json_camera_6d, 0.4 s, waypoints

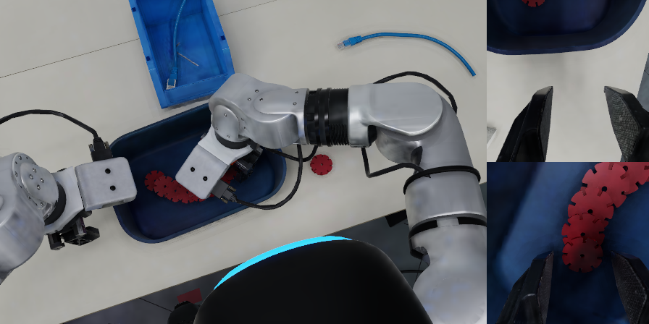R -24 9 704, -11 45 89, -81 -56 18, 45. L -194 70 599, 12 26 96, 34 90 -29, 41. Camera 693, 0 -30 -96
{"right": {"position": [-0.024, 0.009, 0.704], "rotation": [-0.581, 0.697, -0.420, -0.807, -0.561, 0.185], "gripper": 0.045}, "left": {"position": [-0.194, 0.070, 0.599], "rotation": [0.933, -0.359, -0.021, 0.338, 0.897, -0.286], "gripper": 0.041}}

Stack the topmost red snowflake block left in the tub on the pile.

{"right": {"position": [-0.023, 0.008, 0.700], "rotation": [-0.591, 0.691, -0.417, -0.800, -0.570, 0.189], "gripper": 0.025}, "left": {"position": [-0.195, 0.070, 0.599], "rotation": [0.933, -0.359, -0.019, 0.339, 0.896, -0.286], "gripper": 0.040}}
